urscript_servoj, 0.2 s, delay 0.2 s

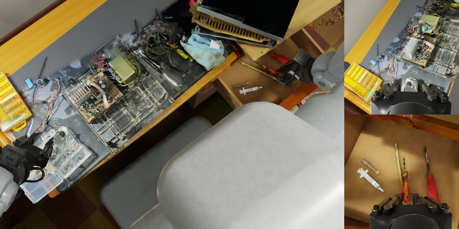R joints -11 9 -104 88 79 13 5, 191 -508 -122, 33 7 -94, 32 -95 4, 20. L joints 106 33 -44 -123 -74 19 3, 399 197 202, 34 -39 -86, -87 -47 -13, 31. Camera 97 18 1266, 14 -11 -98, -61 -80 0
servoj([-0.1940, 0.1538, -1.8211, 1.5277, 1.3740, 0.2339, 0.0807]) # right
rq_move(199) # right
servoj([1.8450, 0.5810, -0.7680, -2.1408, -1.2992, 0.3268, 0.0565]) # left
rq_move(166) # left

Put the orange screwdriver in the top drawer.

servoj([-0.2651, 0.2412, -1.8142, 1.3625, 1.3863, 0.3103, 0.0206]) # right
rq_move(255) # right
rq_move(165) # left
